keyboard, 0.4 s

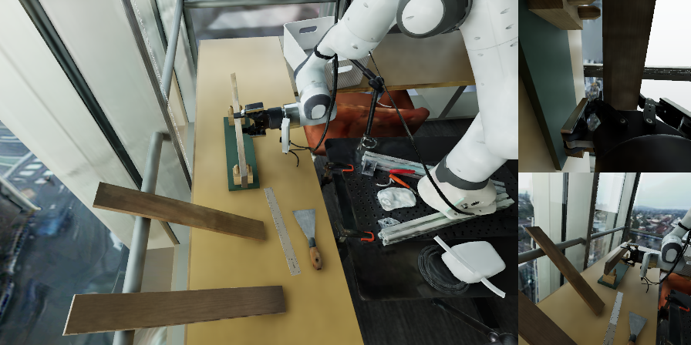R -79 684 720, -99 9 -12, -8 -100 -3, 73. Camera 827, 0 80 60, 100 0 0

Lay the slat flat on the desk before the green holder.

> f1 x40
